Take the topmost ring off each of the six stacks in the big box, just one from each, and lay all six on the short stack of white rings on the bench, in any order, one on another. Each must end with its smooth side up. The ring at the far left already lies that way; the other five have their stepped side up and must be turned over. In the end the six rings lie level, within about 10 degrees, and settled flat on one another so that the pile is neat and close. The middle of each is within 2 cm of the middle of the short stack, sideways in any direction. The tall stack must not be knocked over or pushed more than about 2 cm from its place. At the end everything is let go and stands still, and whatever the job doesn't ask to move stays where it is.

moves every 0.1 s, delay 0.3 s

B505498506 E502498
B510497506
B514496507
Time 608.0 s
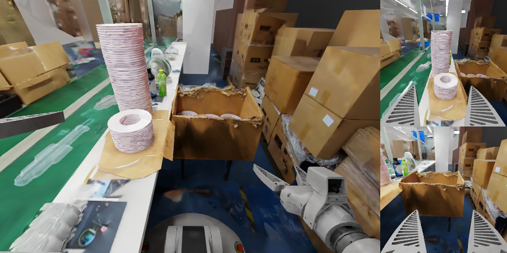C537 R572605335501536593600499500119e551564173 L424542313500536593600499500119e440553168 E500536

B518495508
B520494508
B521493508
B521493508
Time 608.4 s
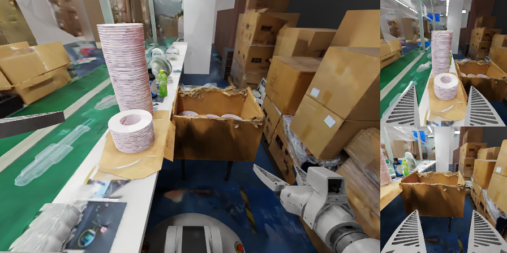C537 R576604332501536593600499499119e554563169 L428542310501536593600499500119e443552165 E500536

B521493508
B521493509
B521493509
B522493509
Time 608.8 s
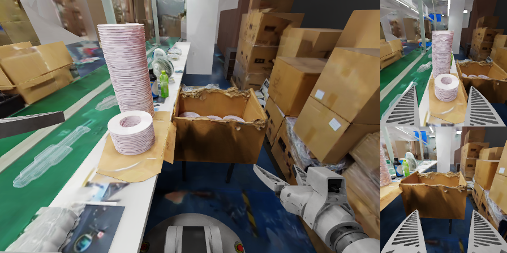C537 R573603337500536593600499500119e552562174 L425540314500536593600499500119e441550169 E500536

B522492508
B522492508
B521492508
B521493508
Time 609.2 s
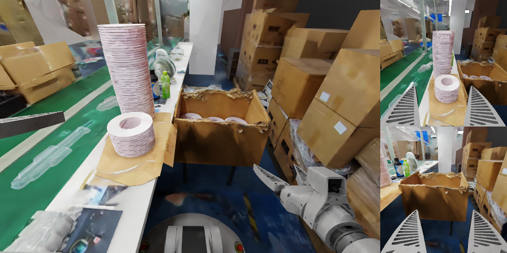C536 R571608336501536593600499499119e550567173 L423545313501536593600499500119e439556169 E500536

B521493509
B521493509
B521493508
B521493508
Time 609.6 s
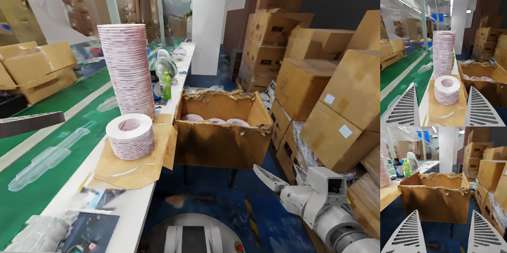C537 R572604335500536593600499500119e552563173 L424542312500536593600499501119e441552167 E500536

B521493508
B522493509
B522493509
B522493508
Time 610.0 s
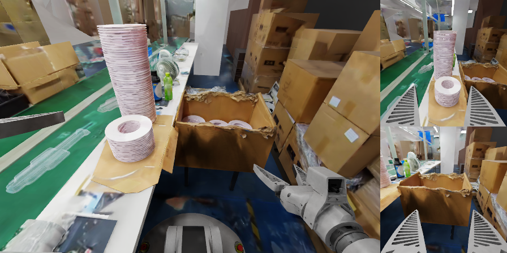C535 R573602338499536593600499501119e554561176 L425540313499536593600499502119e443550169 E500536

B521493508
B521492508
B521492508
B521492509
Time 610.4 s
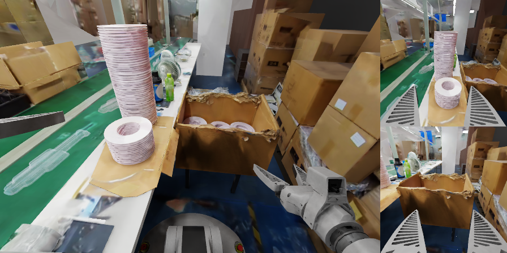C536 R574603336500536593600499500119e554562173 L426541312500536593600499501119e443551168 E500536

B521493509
B521493509
B521493508
B521493508
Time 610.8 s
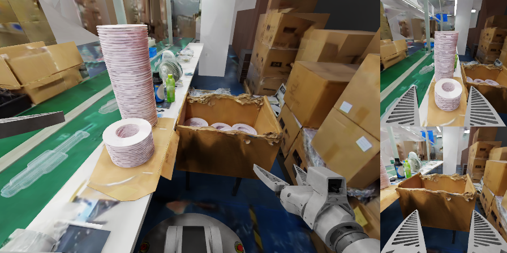C536 R571601336500536593600499500119e550560173 L423538312500536593600499500119e439549168 E500536

B521493508
B521493508
B521492508
B521492508
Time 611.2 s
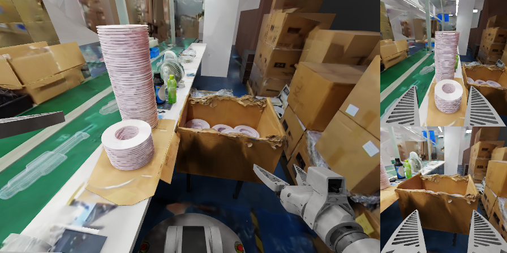C536 R573602337500536593600499501119e554561175 L426540313500536593600499501119e443550169 E500536

B522492509
B522493509
B522493509
B521493508
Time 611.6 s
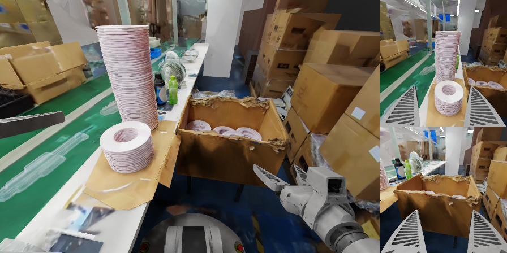C537 R571603335500536593600499500119e551562172 L423541311500536593600499501119e440551166 E500536

B521493508
B521492508
B521492508
B521492508
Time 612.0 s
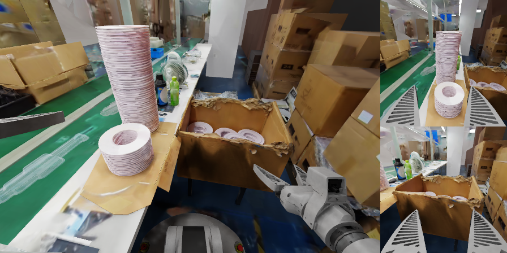C537 R572604339500536593600499501119e553563176 L425542314499536593600499501119e442552170 E500536

B521492508
B521493508
B521493509
B521493509
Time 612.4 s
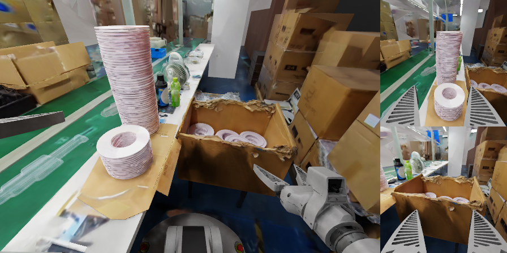C536 R573602335500536593600499500119e552561173 L425540312500536593600499501119e442550167 E500536

B521493509
B521493508
B521492508
B521492508
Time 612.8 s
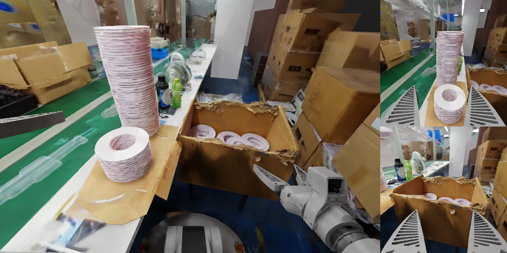C536 R572605333500536593600499500119e551564171 L424542310500536593600499500119e440552166 E500536

B521492508
B521492509
B521493509
B521493508
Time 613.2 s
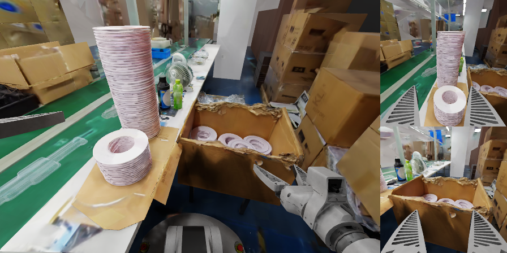C536 R573602336500536593600499500119e552561174 L425539313500536593600499500119e442549168 E500536

B521493508
B521493508
B521492508
B521492509
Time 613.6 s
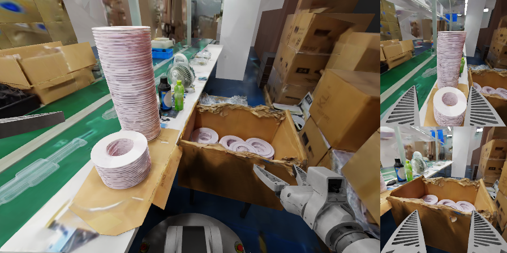C537 R574603334501536593600499499119e552562172 L425540312501536593600499500119e441550167 E500536

B521492509
B521492509
B521492508
B521493508
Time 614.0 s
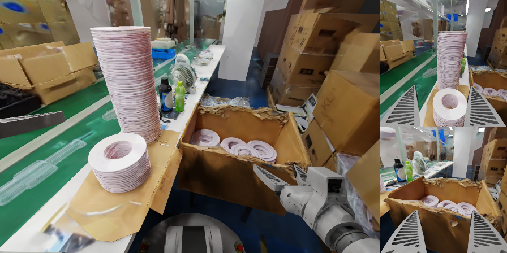C536 R573601336500536593600499500119e553560174 L425539313500536593600499500119e442549169 E500536

B521493508
B521493508
B521493508
B521492508
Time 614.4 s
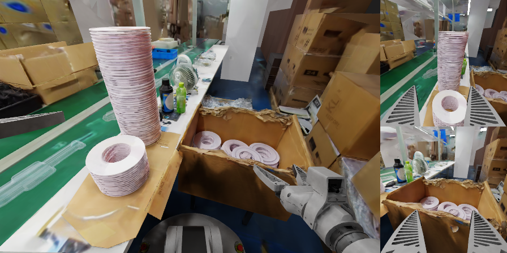C536 R570605336500536593600499500119e550564174 L422542312500536593600499501119e439552168 E500536

B521492509
B521492509
B521492509
B521493508
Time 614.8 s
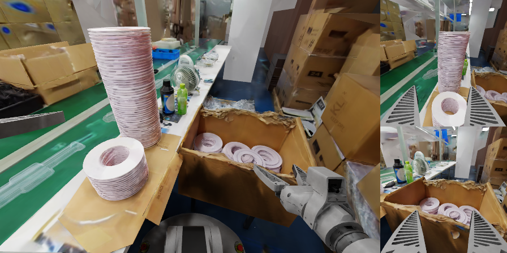C536 R573605330501536593600499499119e551564167 L425543307501536593600499500119e441553163 E500536

B521493508
B521493508
B521493508
B521493508
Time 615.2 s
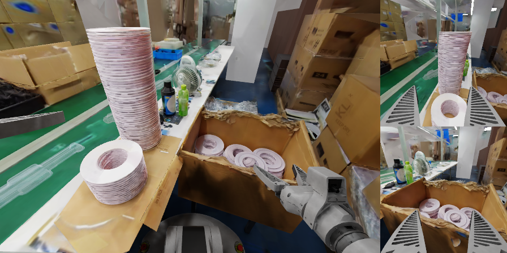C536 R573603335501536593600499500119e552562173 L425540312500536593600499500119e441551168 E500536

B521493508
B521493509
B521493509
B521493509
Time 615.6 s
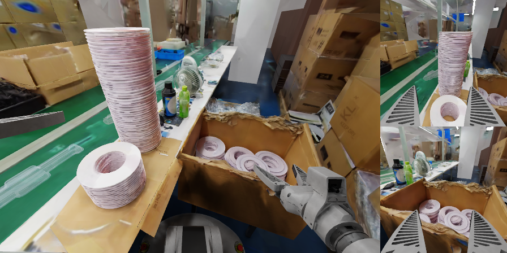C537 R572602332501536593600499500119e550561170 L423539310500536593600499500119e439550165 E500536

B521493508
B521494508
B521494508
B521494508
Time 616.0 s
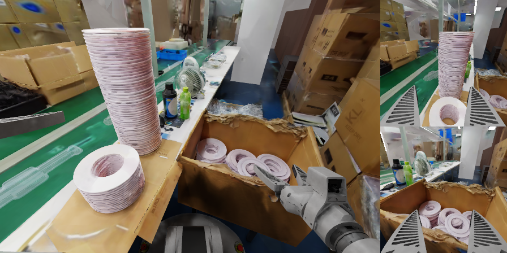C536 R571603335500536593600499500119e551562172 L423540311500536593600499501119e440551167 E500536

B521494509
B522494509
B522495509
B522495508
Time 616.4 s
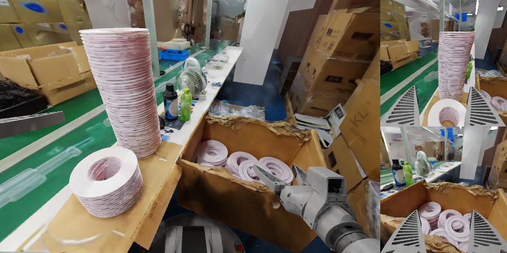C536 R571601337501536593600499500119e550560174 L423538314500536593600499500119e439549169 E500536

B522495508
B522495508
B517497506
B512498504
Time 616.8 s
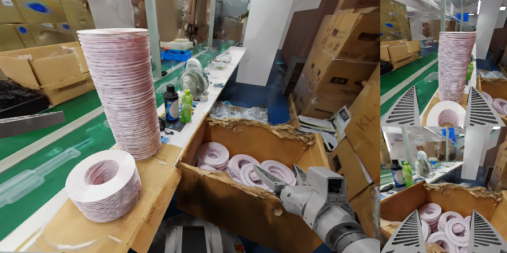C537 R573604336501536593600499499119e552563173 L425541313501536593600499500119e441551169 E500536

B508499502
hold
hold
hold
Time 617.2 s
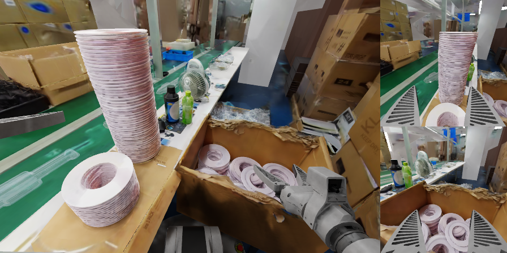C536 R575601332501536593600499499119e553560170 L427538311501536593600499499119e442549166 E500536

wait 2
R499502500499498497500e505502500
R496506500498491490500e518505500
R495511499496482480500e536510502
R499516499494476472500e551513506
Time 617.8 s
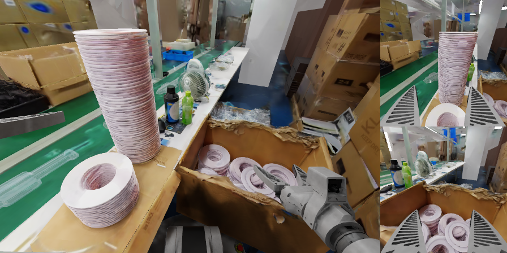C536 R575601332501536593600499499119e554560170 L427538311501536593600499499119e442549166 E500536

R508518499493473466500e563513511
R522516501492472462500e571510518
R538508505491475460500e573507526
R550495511492480460500e569502532
